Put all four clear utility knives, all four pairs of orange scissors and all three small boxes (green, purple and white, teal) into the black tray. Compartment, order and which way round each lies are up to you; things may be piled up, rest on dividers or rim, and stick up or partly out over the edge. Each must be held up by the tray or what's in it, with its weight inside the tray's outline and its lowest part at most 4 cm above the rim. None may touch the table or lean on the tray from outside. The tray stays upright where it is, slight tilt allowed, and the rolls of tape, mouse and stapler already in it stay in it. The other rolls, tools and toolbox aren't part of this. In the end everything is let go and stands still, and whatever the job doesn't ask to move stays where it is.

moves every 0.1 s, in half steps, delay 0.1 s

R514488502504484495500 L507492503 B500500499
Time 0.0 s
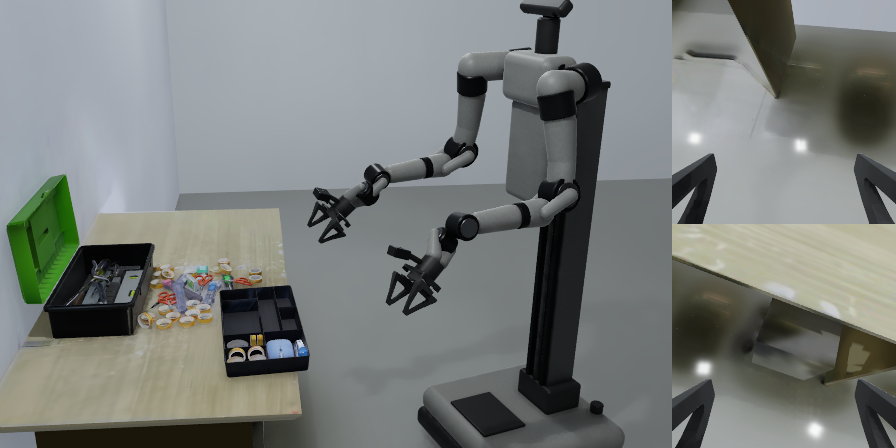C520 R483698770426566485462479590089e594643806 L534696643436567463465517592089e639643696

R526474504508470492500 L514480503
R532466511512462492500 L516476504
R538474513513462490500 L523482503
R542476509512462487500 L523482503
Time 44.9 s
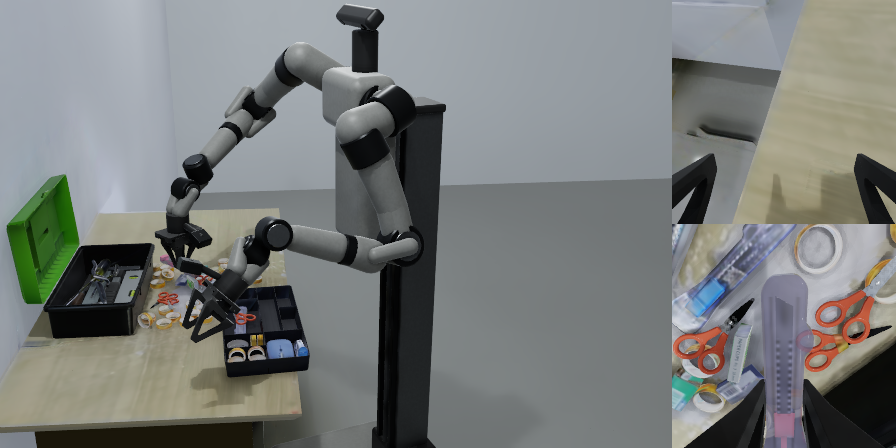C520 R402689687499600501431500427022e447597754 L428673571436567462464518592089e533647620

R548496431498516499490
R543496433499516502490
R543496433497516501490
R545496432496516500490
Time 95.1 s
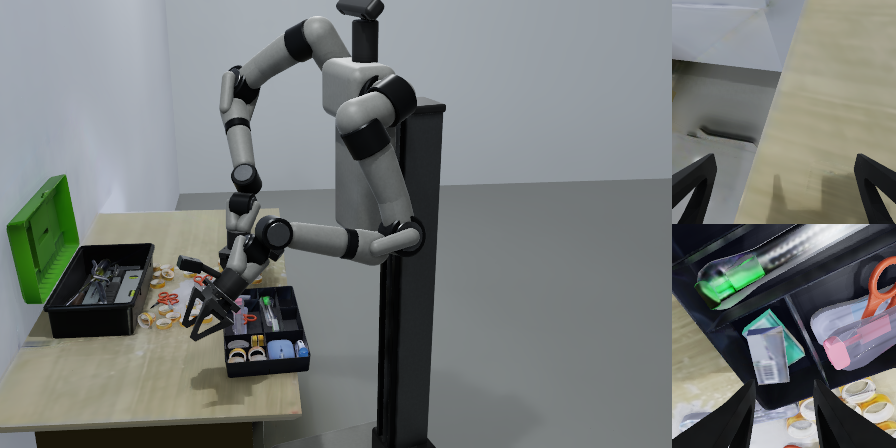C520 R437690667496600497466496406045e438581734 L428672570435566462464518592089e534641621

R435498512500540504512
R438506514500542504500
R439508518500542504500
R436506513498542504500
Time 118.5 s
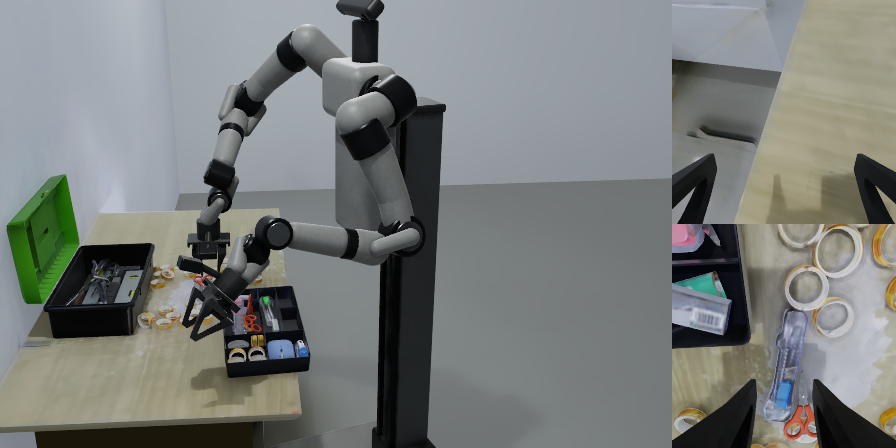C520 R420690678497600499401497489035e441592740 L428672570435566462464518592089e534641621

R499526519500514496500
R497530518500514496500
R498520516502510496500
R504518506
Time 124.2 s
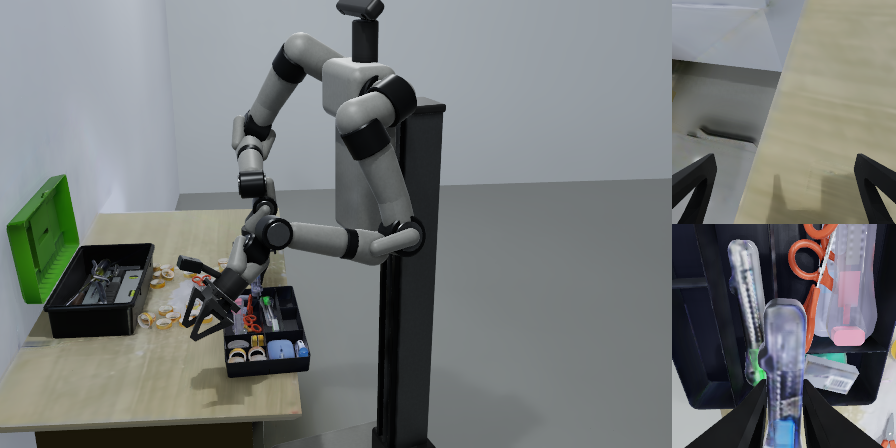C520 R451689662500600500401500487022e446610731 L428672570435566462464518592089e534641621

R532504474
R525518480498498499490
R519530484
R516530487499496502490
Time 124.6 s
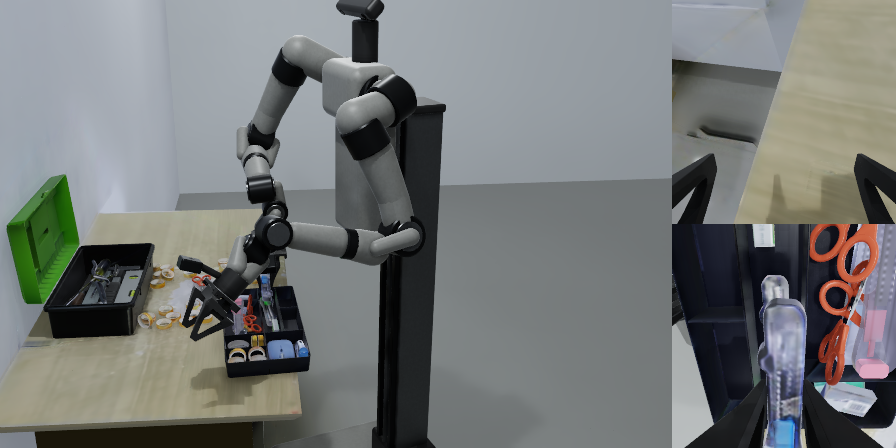C520 R457691658501600500401501485022e449615727 L428672570435566462464518592089e534641621

R512524486
R501522487
R495522491
R501518492
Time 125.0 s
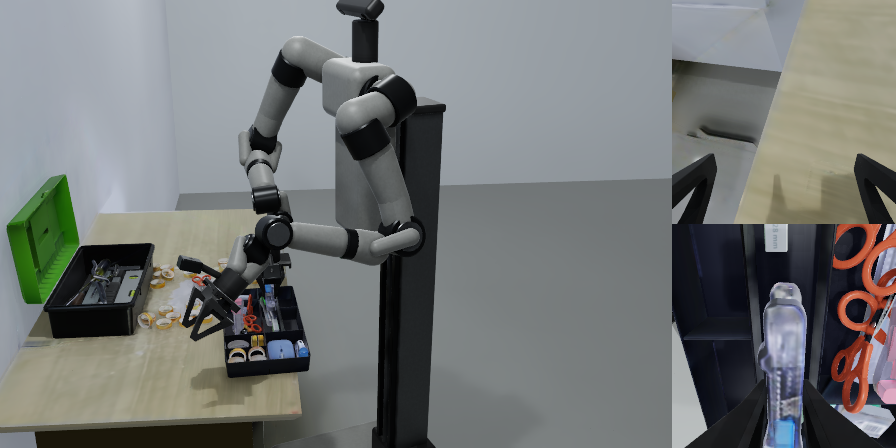C520 R459697657500600501401500483022e450617725 L428672570435566462464518592089e534641621

R501514492
R501514492
R501516492
R501518492
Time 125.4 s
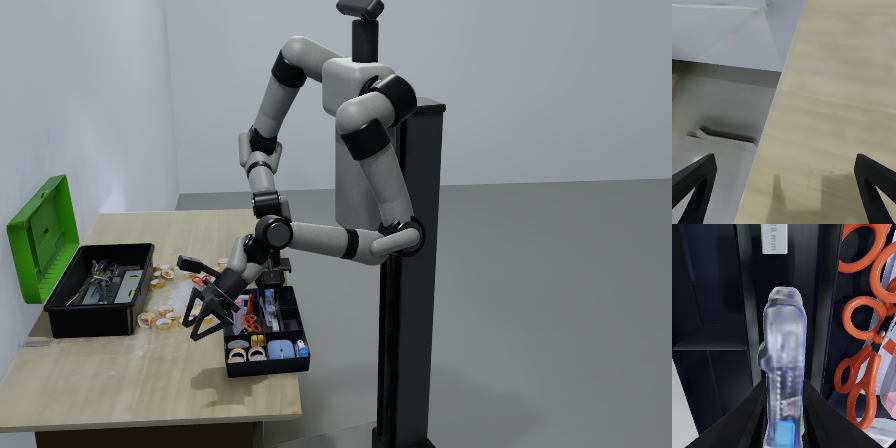C520 R459700657499600501401500483022e450617724 L428672570435566462464518592089e534641621

R501512492
R501504492498498499514
R501500492498498499508
R500502494498500499507
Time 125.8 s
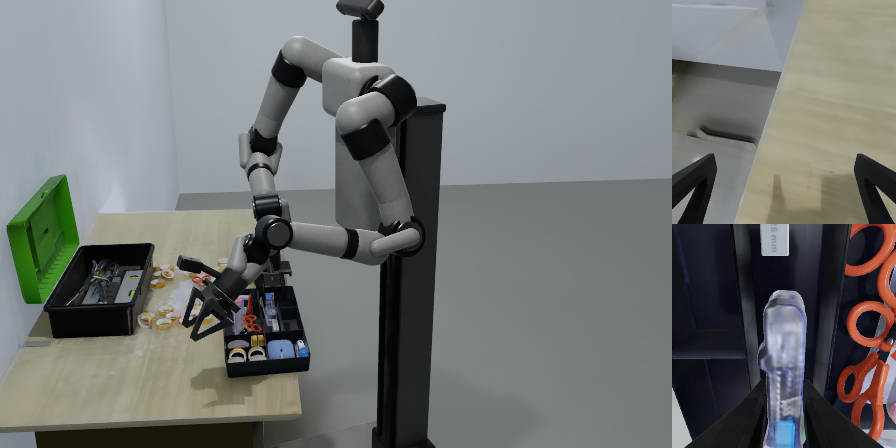C520 R459701657500600501401500483026e450617724 L428672570435566462464518592089e534641621

R500502494
R500502494
R498500495
hold
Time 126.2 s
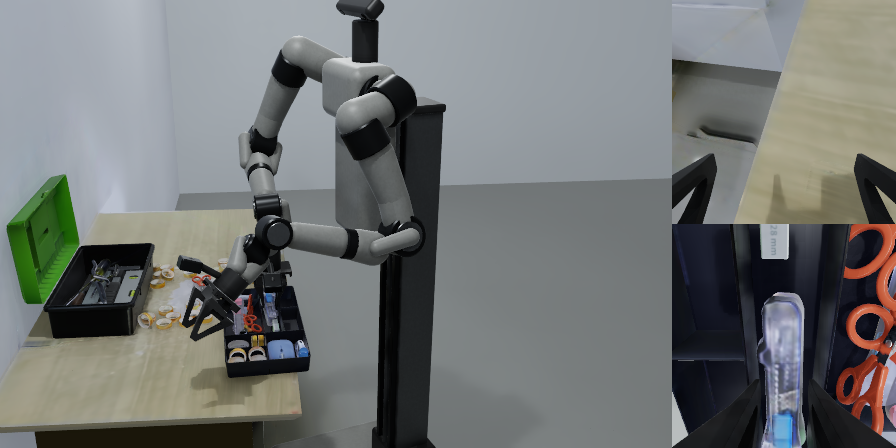C520 R459701657500600500402500483030e450617724 L428672570435566462464518592089e534641621

hold
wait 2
R497472501
R497442503
R482438518
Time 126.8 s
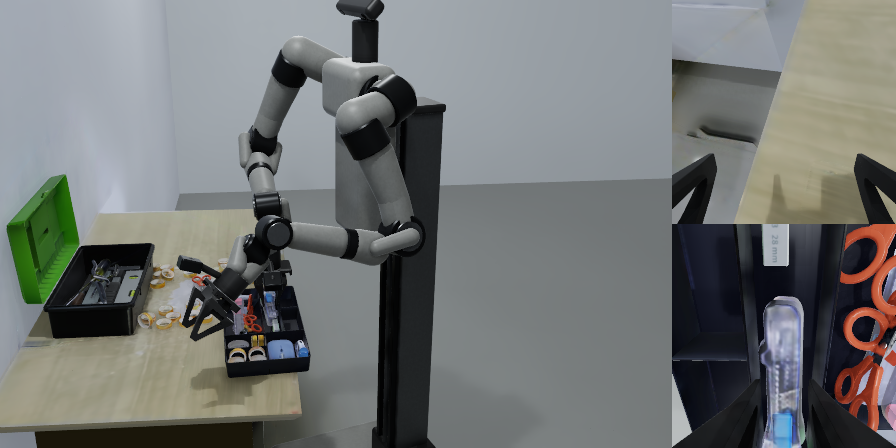C520 R460698655501600499402500483030e450616724 L428672570435566462464518592089e534641621

R462458539
R449482557504502502537
R450494557503502499537
R452498554502500501524
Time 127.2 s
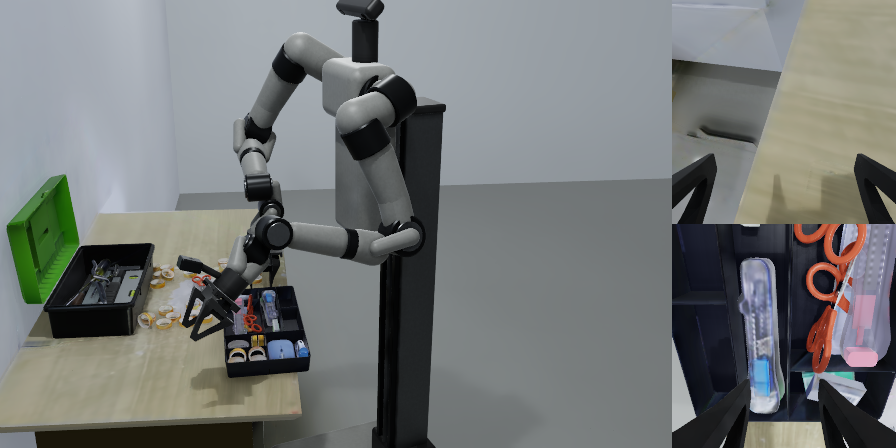C520 R453690661500600499401500483052e446609730 L428672570435566462464518592089e534641621

R451498556502500501505
R448498552
R446498553
R449498555e489442526
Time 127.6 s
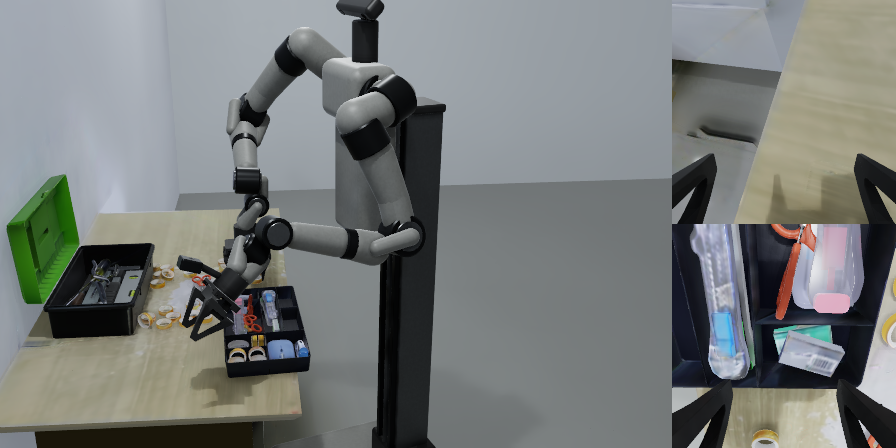C520 R443690671501600498402501483066e442597738 L428672570435566462464518592089e534641621

R448500559e494446526
R443498559
R445500555
R449502557
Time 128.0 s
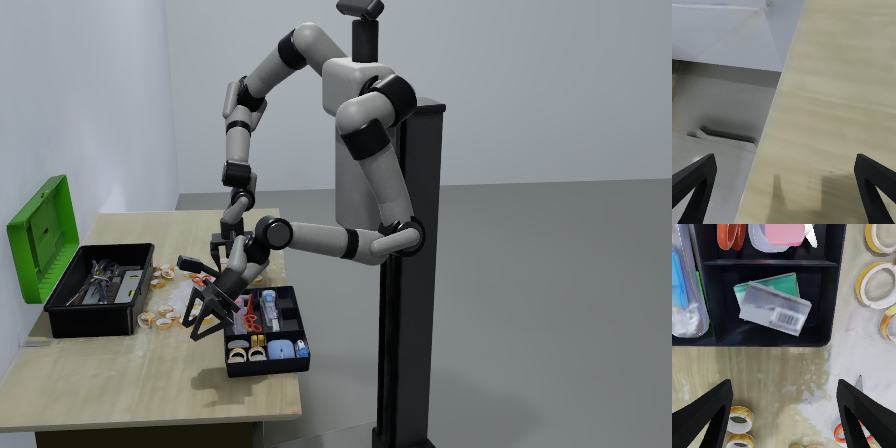C520 R435690680501600498402501483066e441588742 L428672570435566462464518592089e534641621

R449500557
R450498557
R448498559
R448500559
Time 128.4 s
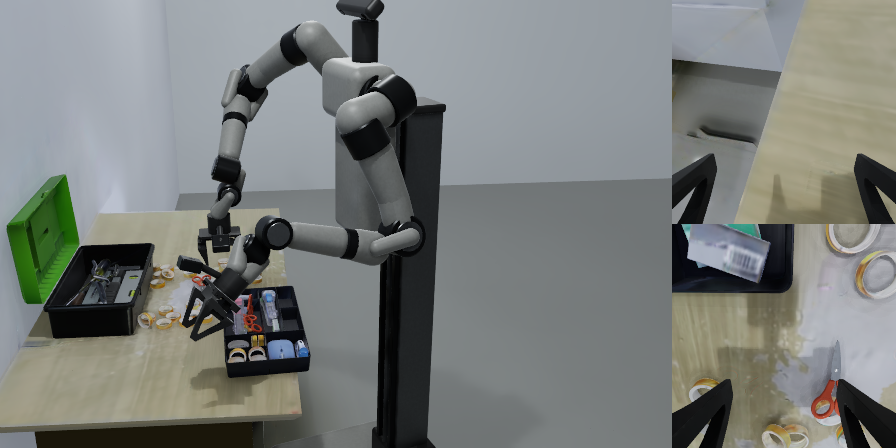C520 R424690690501600498402501482066e442581747 L428672570435566462464518592089e534641621

R449500557
R453502556
R455502553
R467500538
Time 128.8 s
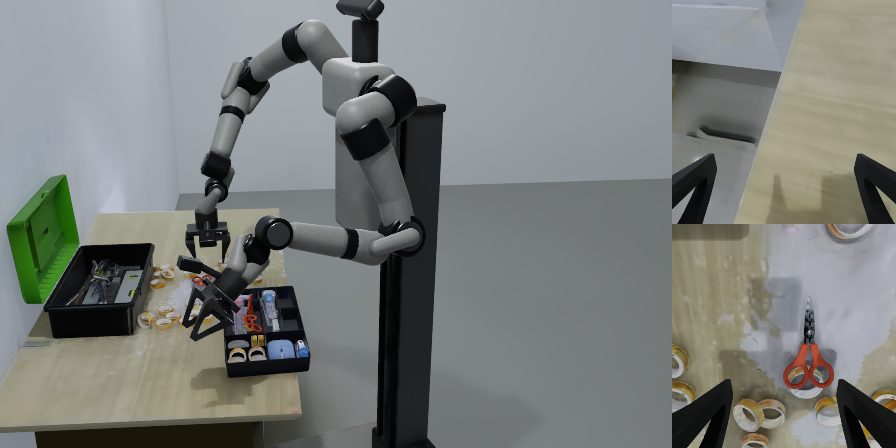C520 R415691700501600499402501482066e443578749 L428672570435566462464518592089e534641621

R480514527
R485524515
R485528515
R499522508
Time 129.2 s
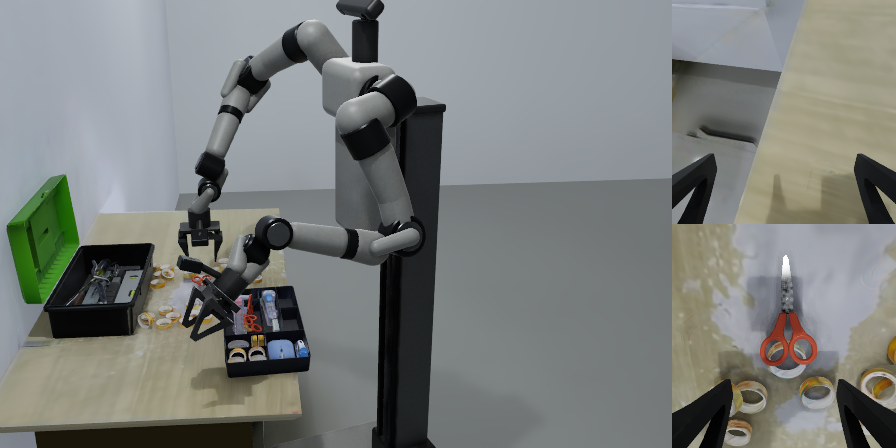C520 R411693705499600500401499483066e443578750 L428672570435566462464518592089e534641621

R501518498
R499516497
R500518500
R503518499
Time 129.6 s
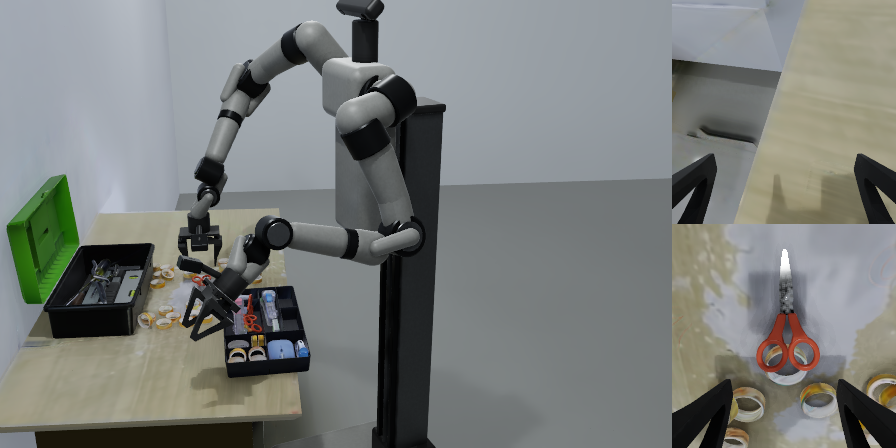C520 R411696705500600500401500483066e443580749 L428672570435566462464518592089e534641621

R499514497
R499514497
R498514499
R500510500
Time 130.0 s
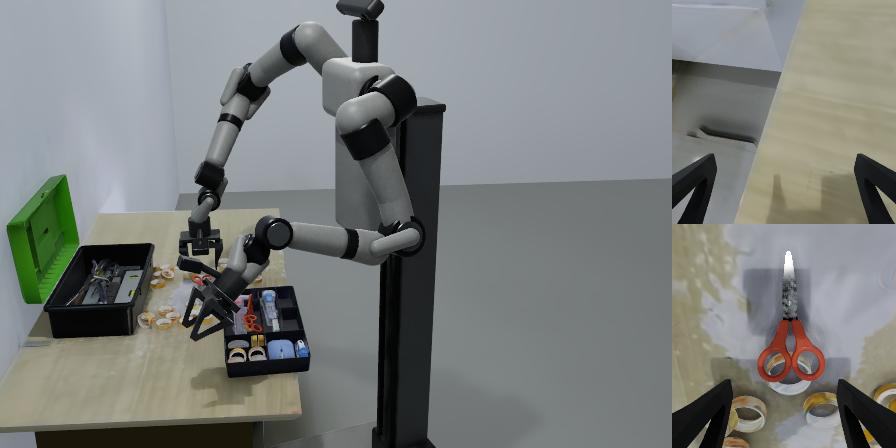C520 R411699705501600500401501483066e443582749 L428672570435566462464518592089e534641621

R500506500
hold
hold
R496502498
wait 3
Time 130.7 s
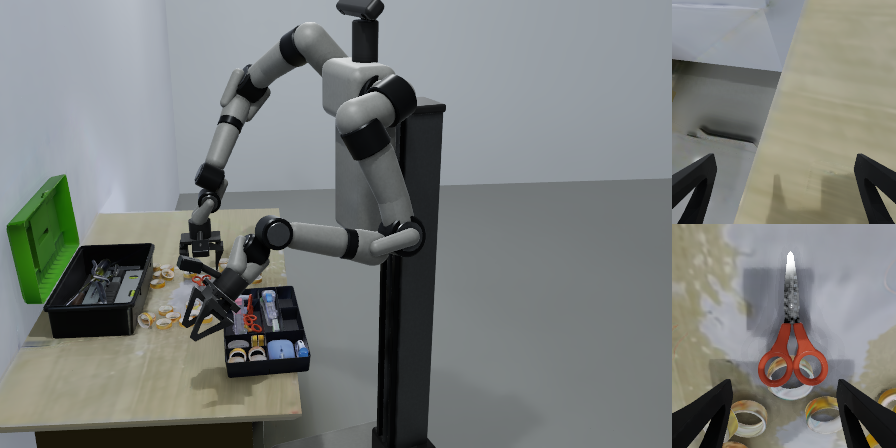C520 R411700705501600500401501483066e443583748 L428672570435566462464518592089e534641621

hold
R494516500500496500500
R489530500500492500500
R496532498501494498500
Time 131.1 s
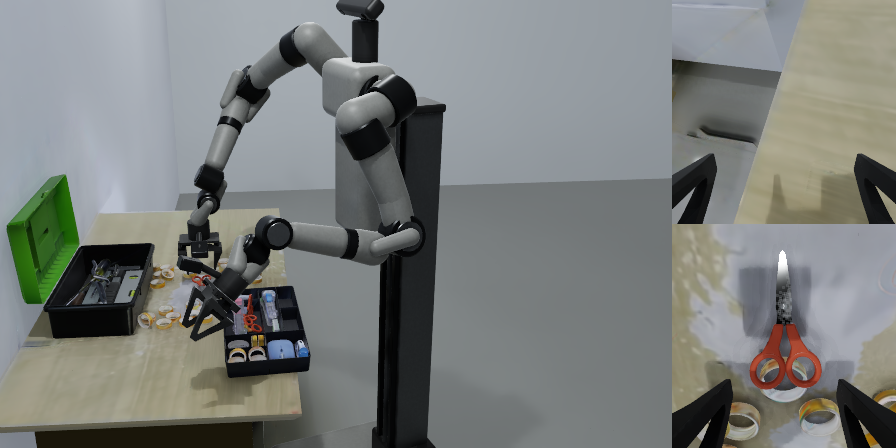C520 R409701705499600500402499482066e443584748 L428672570435566462464518592089e534641621

R507528499
R508522497
R505516498
R504508500501500498460
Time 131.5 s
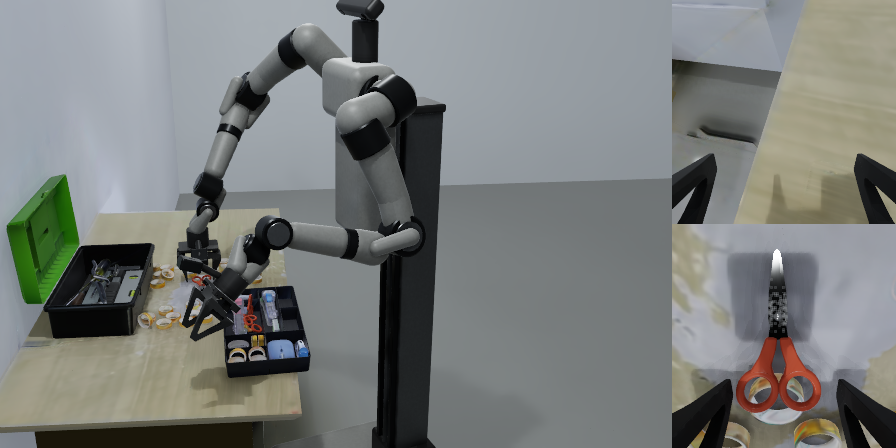C520 R409706705499600500402499480066e442587746 L428672570435566462464518592089e534641621

R503504499500500500460
R503502499500500500460
R504502500501500498460
R504502502501500498460
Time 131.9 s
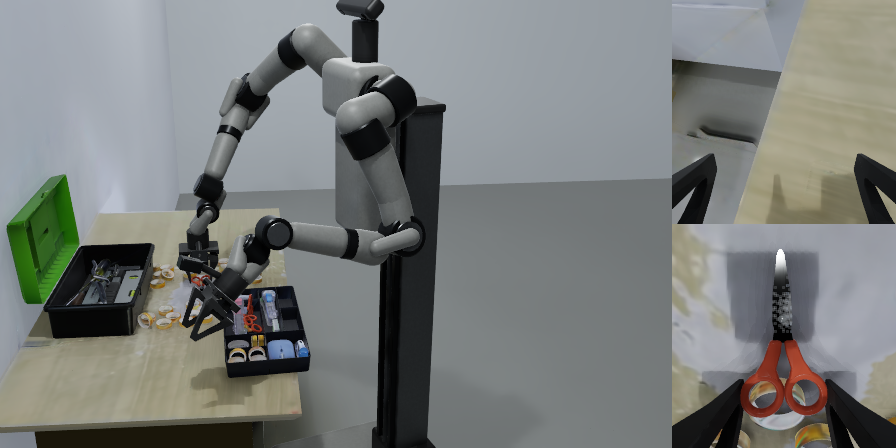C520 R409707705500600500402500480050e442588746 L428672570435566462464518592089e534641621

R504502500501500498460
R503472499
R503442499
R499408497
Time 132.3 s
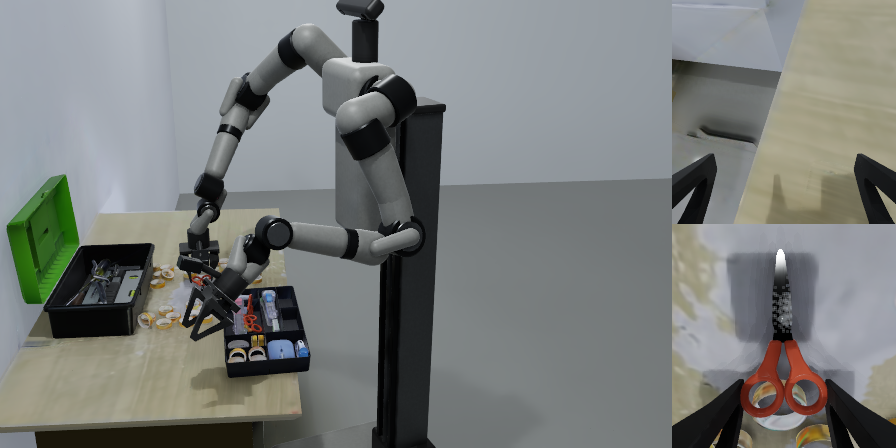C520 R411703702500600498402500478050e443584747 L428672570435566462464518592089e534641621

R490396513
R492434514
R496476509
R505500509
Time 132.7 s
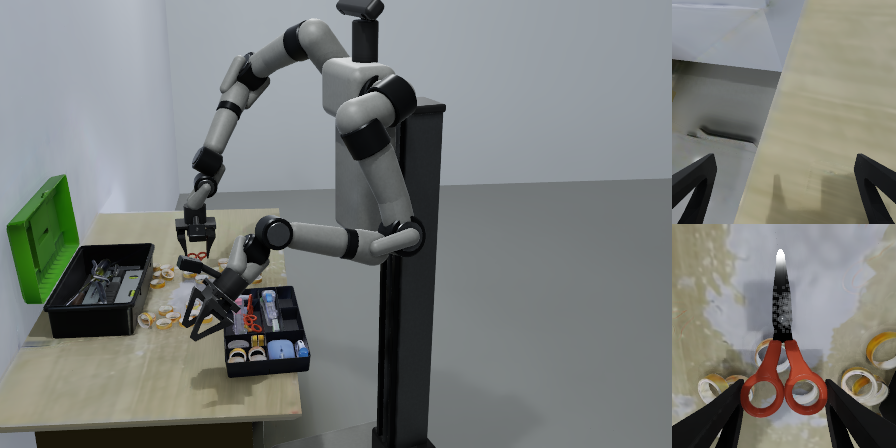C520 R408689703498600499402498478050e443575750 L428672570435566462464518592089e534641621

R508502508
R508502508
R508502506
R505502504
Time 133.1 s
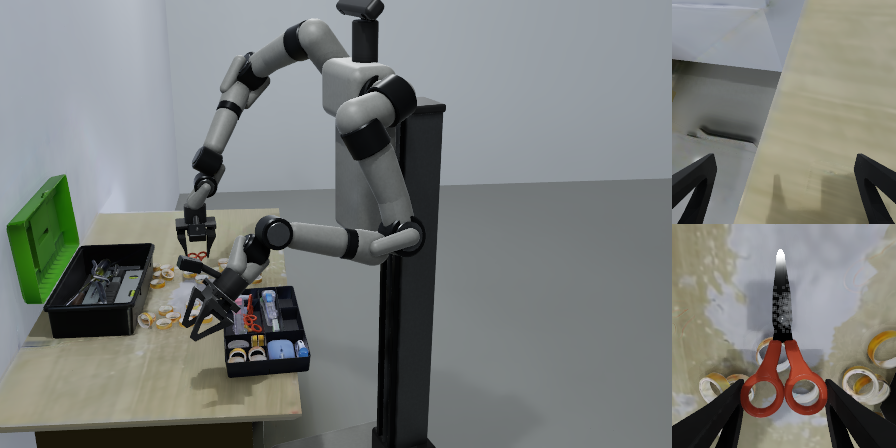C520 R408689703499600499402499479050e443575750 L428672570435566462464518592089e534641621

hold
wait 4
R513500479
R525500456
R533500436
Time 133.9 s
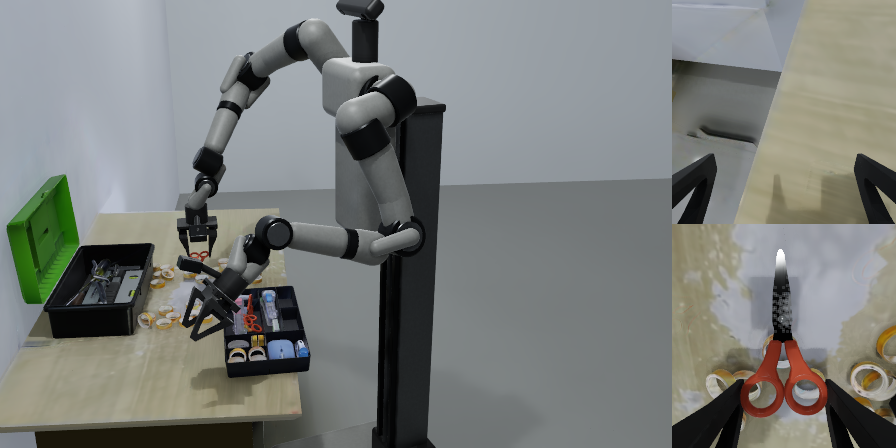C520 R411689703500600502402501481050e443576749 L428672570435566462464518592089e534641621

R535500421
R537500426
R535500430497500501490
R534500428
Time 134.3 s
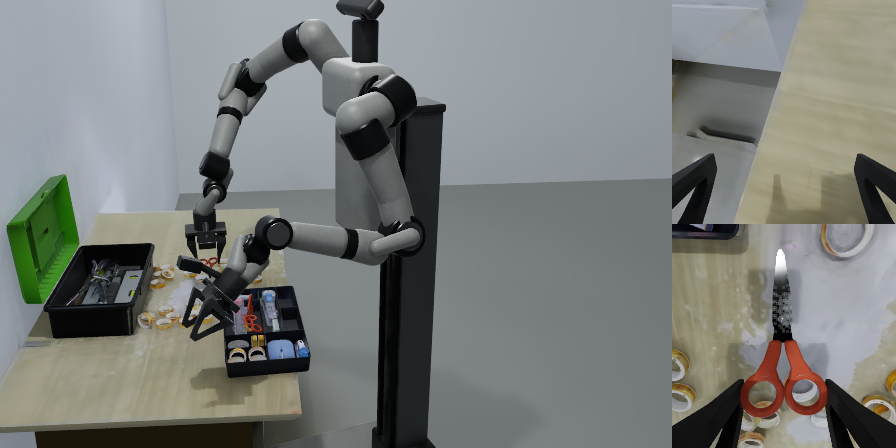C520 R419689691501600502402501481050e441580744 L427672571435566462465518592089e534641621

R532500427
R534500428
R534498428497500503490
R535498426
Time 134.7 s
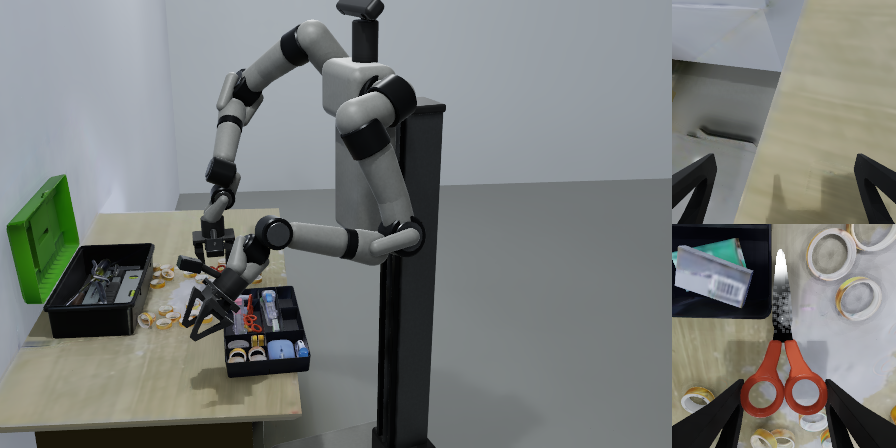C520 R425689679500600502402501482050e439586738 L427672571435566462465518592089e534641621

R535498426
R537500426
R534498428496500500490
R534500428
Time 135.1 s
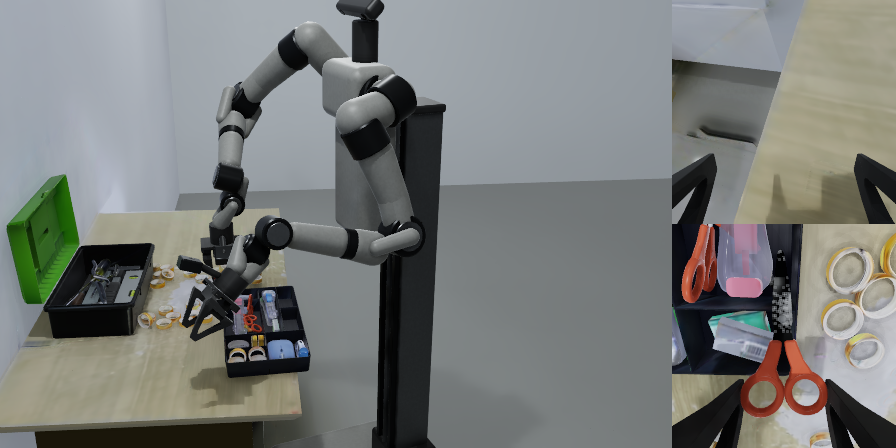C520 R432689667500600501402501481050e439593731 L427672571435566462465518592089e534641621

R533500431
R532502433499502502490
R534500432
R534500432
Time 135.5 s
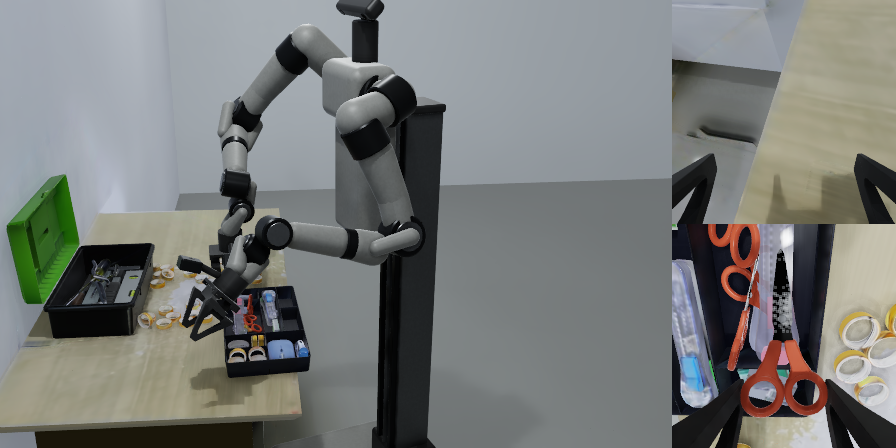C520 R439689654500600501402501482050e440601721 L427672571435566462465518592089e534641621

R531500439
R519500454
R512508466
R507514473e504504469
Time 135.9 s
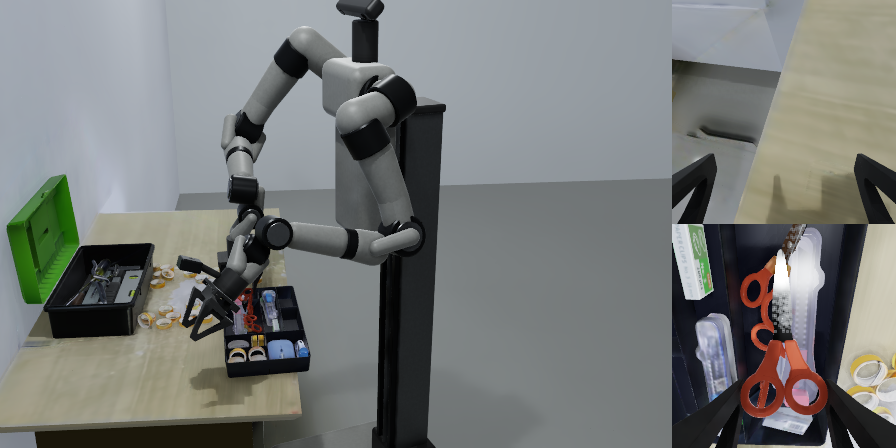C520 R445689645501600500402501482050e442606714 L427672571435566462465518592089e534641621

R506514474e501500470
R506508474
R499502476
R498508484
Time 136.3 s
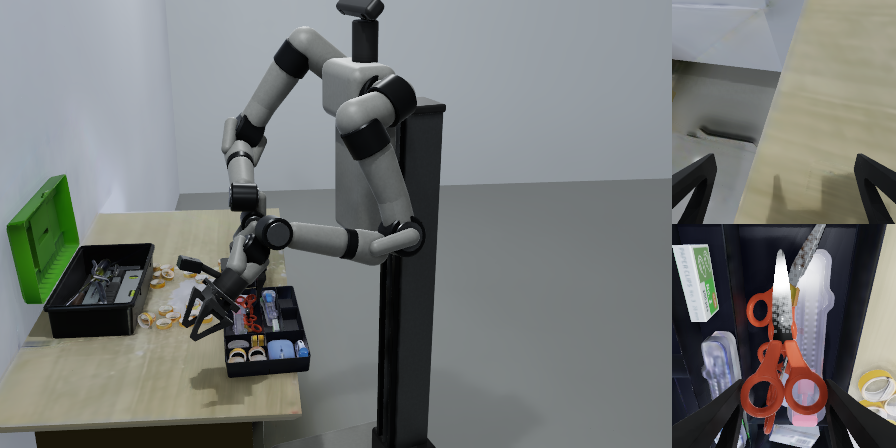C520 R447691642501600502402502483050e443607710 L427672571435566462465518592089e534641621

R495514491
R497516492e496492488
R499514491e496490488
R493506491497502503514
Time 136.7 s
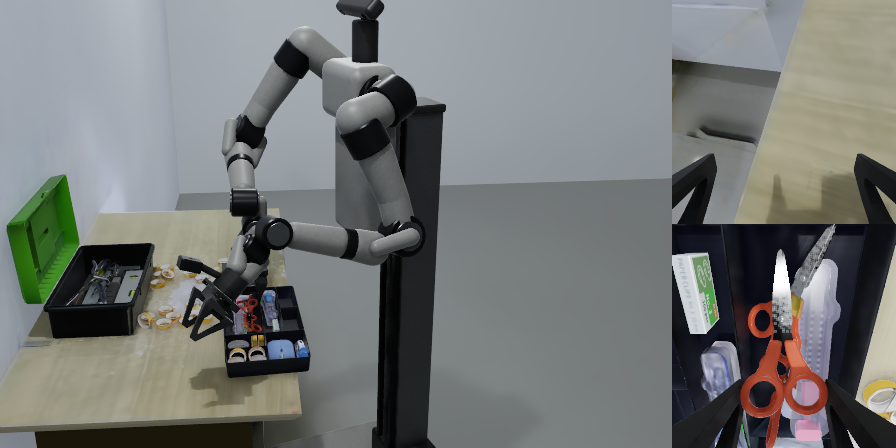C520 R448694642502600502402502483050e443607708 L427672571435566462465518592089e534641621

R488502487496502505508
R490502492497502503507
R492502493e496494494
R494500493e496492494
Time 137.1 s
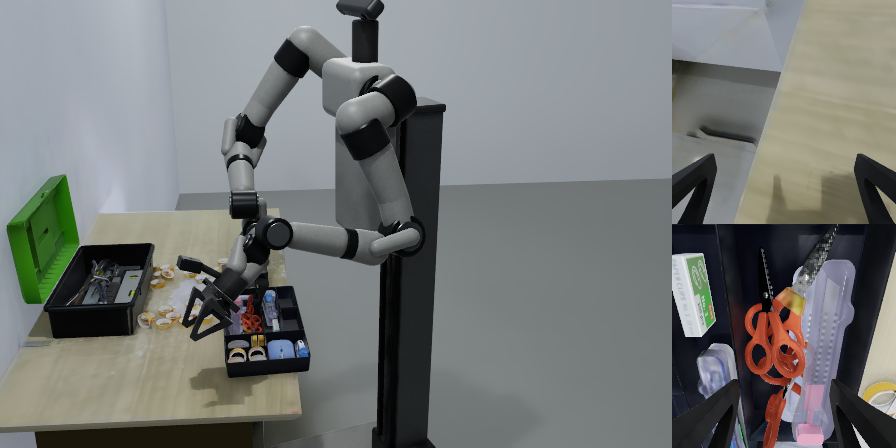C520 R448695641502600501401502484057e443606707 L427672571435566462465518592089e534641621

R492498494
R493498491
R493500491
R494500493
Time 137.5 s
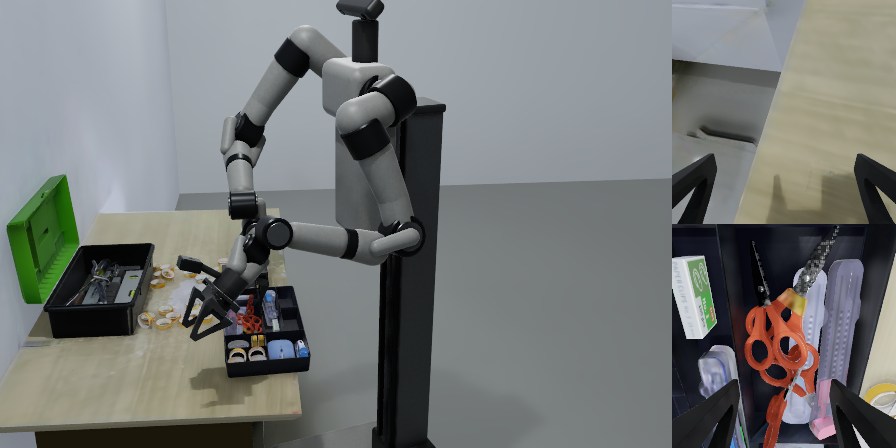C520 R447695641502600501401502484057e442605707 L427672571435566462465518592089e534641621

R496500498
R496500500
hold
hold
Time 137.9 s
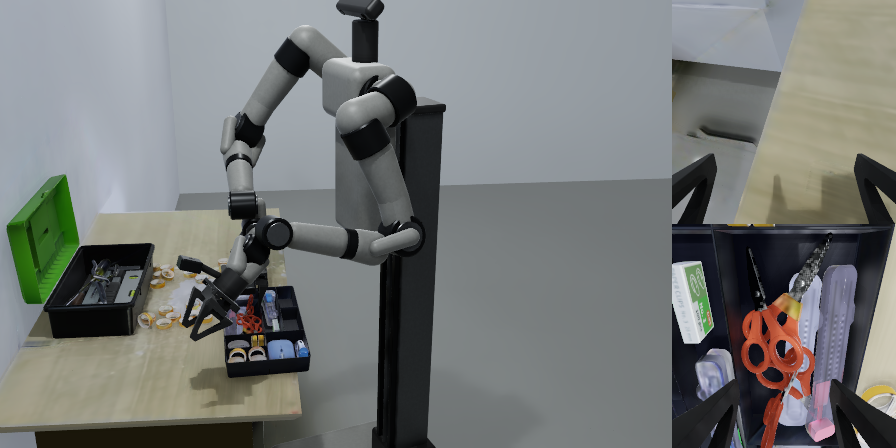C520 R447695640501600500401501484057e442605707 L427672571435566462465518592089e534641621

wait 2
R500480511
R497460523
R496456542
R486466559
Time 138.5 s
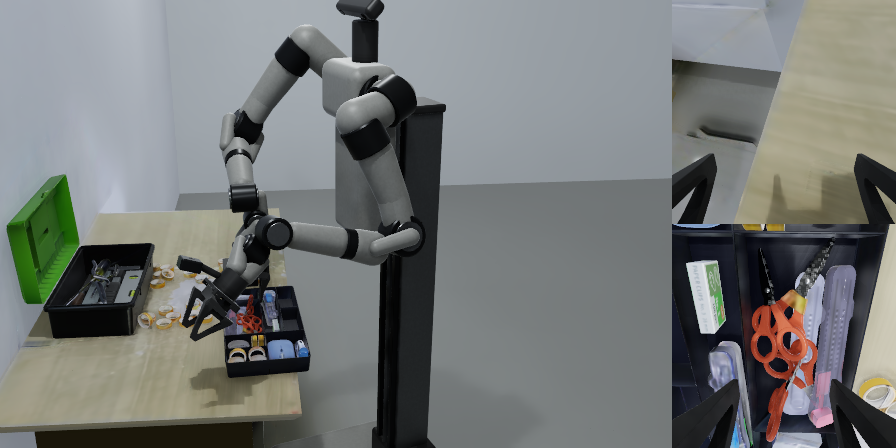C520 R447688642501600498402500483057e441603712 L427672571435566462465518592089e534641621

R488474571504502502533
R488476571504500502533
R490478572503500499521e488456556
R491476570
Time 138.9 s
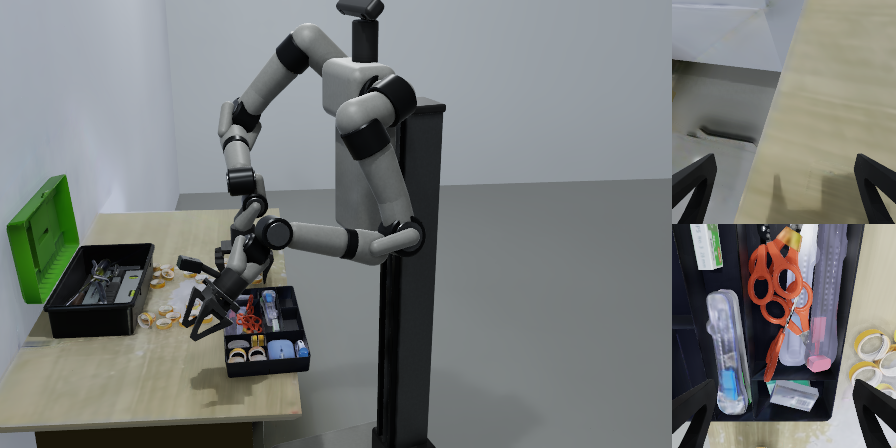C520 R445683655500600499402500483089e439597723 L427672571435566462465518592089e534641621

R490476567
R491476563
R497478566
R496476568
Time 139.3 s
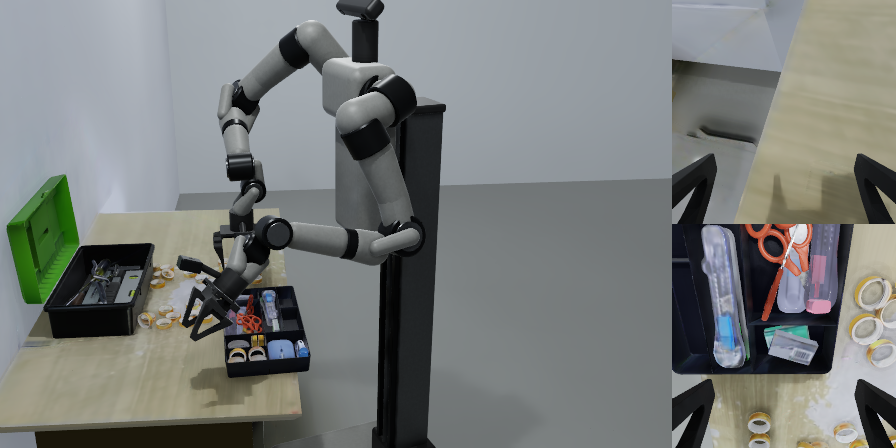C520 R443678667499600499402499483089e438587733 L427672571435566462465518592089e534641621

R494476567
R492476566
R493476560
R494480552
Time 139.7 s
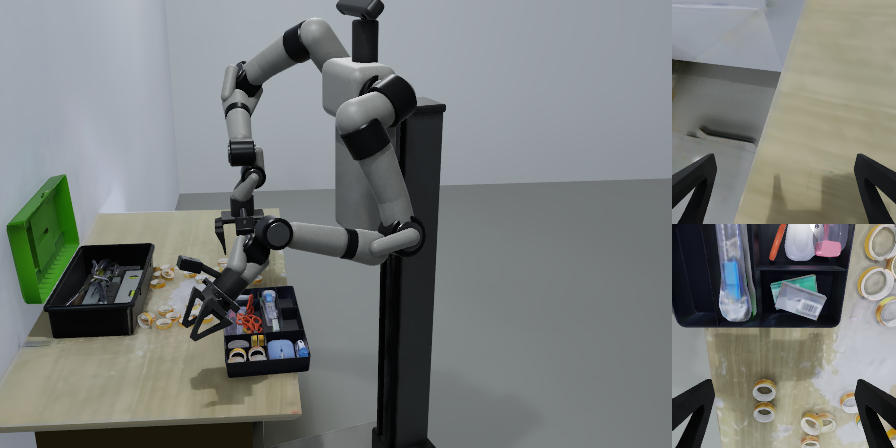C520 R442674680500600499401500483089e440578742 L427672571435566462465518592089e534641621

R494484541
R499492523
R501492520
R503492519
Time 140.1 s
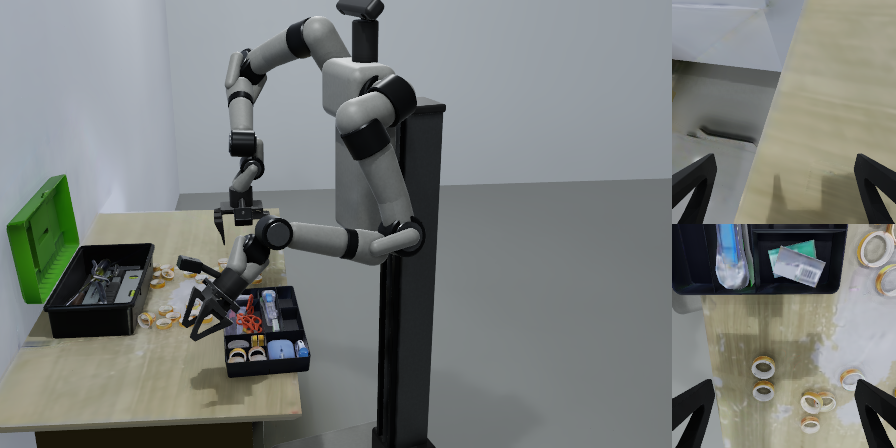C520 R441671685500600500401499483089e442572747 L427672571435566462465518592089e534641621

R502492522
R499494517
R502494516
R502496516
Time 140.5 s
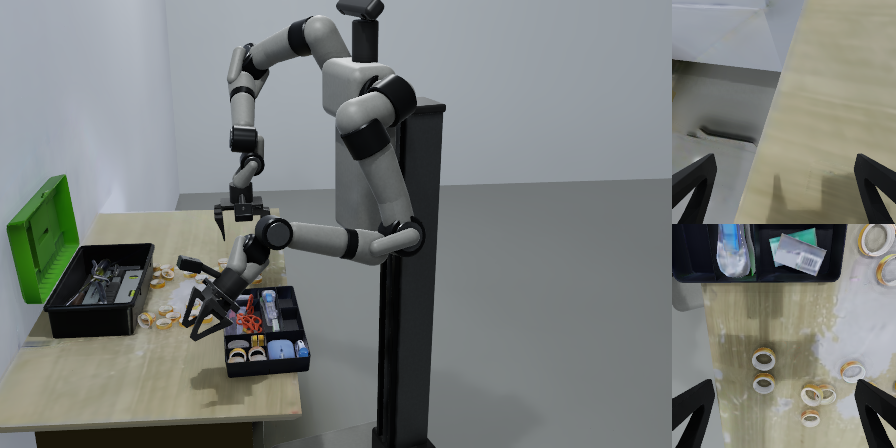C520 R441670689500600500401500483089e444568750 L427672571435566462465518592089e534641621

R502494516
R504496512
R503498508
R503500503
